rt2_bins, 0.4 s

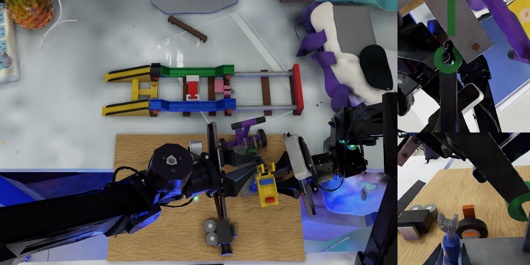R 207 -135 65, -16 97 -16, 98 15 -10, 11. L 225 -116 140, 31 -91 -28, 81 10 57, 12. Camera -5 -2 855, 37 -2 -93, -4 -100 1

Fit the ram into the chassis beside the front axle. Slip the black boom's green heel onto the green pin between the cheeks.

0 128 128 128 128 128 128 255 132 128 122 128 128 128 255
